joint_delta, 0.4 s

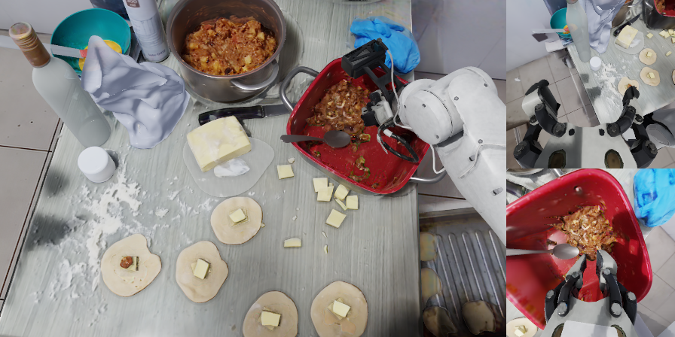R joints 13 -60 -1 -61 -4 -5 62, 645 -166 93, 47 25 -85, 60 -80 9, 17. L joints 113 -29 -162 -118 -8 -18 -80, 355 440 260, 75 -31 -58, -40 -92 -3, 120. Camera 189 8 815, 39 5 -92, 12 -99 0

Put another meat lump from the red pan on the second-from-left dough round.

R544530521290532642567498
